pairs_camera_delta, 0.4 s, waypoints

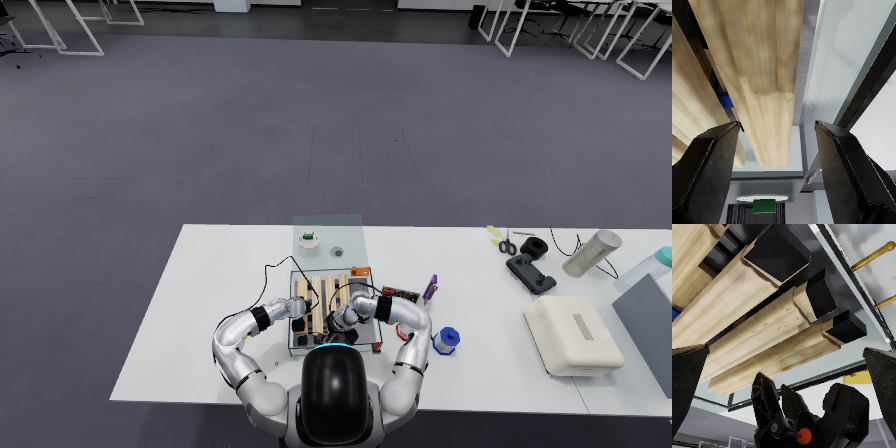R -22 313 908, -29 45 85, -61 60 -52, 79. L -122 274 1003, -5 23 97, -100 3 -6, 40. Camera 1027, 2 -65 -76

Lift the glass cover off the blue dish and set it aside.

R: position x=+0 y=+0 z=+0 grip=+1 | L: position x=+7 y=-9 z=-24 rotation rx=+0.2 ry=+1.0 rz=-0.3 grip=-1
